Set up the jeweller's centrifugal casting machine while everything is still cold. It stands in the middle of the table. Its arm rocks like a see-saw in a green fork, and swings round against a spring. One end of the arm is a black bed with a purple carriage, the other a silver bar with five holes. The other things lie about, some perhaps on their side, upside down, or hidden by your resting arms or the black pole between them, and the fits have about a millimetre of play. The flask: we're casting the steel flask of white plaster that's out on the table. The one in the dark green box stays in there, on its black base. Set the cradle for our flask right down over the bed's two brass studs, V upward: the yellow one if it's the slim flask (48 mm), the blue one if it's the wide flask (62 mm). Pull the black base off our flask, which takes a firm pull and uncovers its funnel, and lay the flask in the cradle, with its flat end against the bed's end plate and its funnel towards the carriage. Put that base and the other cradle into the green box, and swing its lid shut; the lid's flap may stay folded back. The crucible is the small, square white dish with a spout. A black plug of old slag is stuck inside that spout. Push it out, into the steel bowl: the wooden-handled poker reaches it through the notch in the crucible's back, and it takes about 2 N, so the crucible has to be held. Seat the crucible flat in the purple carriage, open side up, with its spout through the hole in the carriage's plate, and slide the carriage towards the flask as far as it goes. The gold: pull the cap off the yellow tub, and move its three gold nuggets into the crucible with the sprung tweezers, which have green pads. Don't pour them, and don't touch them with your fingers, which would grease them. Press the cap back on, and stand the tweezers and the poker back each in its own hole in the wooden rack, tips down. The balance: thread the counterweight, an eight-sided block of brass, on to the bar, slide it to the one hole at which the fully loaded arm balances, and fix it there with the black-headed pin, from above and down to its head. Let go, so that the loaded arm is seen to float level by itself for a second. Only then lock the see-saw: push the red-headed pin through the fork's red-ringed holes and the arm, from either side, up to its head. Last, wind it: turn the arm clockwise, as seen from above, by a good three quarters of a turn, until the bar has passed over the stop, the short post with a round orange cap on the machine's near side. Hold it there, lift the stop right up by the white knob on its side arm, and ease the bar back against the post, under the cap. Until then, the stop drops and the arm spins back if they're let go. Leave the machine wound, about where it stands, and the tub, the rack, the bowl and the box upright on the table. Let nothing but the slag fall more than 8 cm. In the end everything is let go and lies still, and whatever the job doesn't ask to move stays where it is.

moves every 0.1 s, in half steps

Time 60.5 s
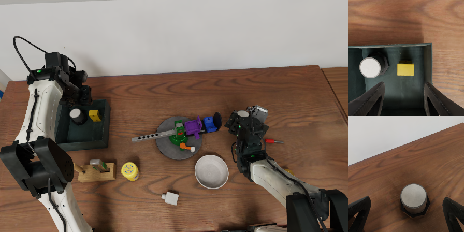C561 R566673340526538589593514467087 L413669357501595531600499500049

R505596487496476479500
R498566489494482487500
R496552491498484491500
R497538495503486493500
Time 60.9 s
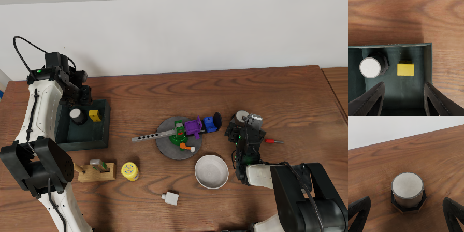C561 R568684340523536591596507473087 L413669357501595531600499500049

R499544494501486494500
R498546489497488495500
R497532493500488498500
R495526495500490498500
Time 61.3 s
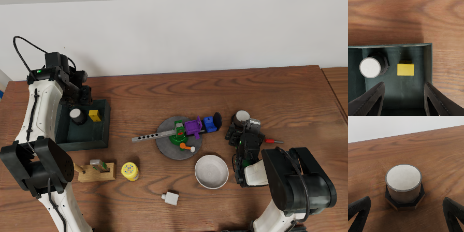C561 R570690339522534591597503475087 L413669357501595531600499500049

R495522495500490498500
R493520495500490498500
R495520495500490500500
R495520495500492500500
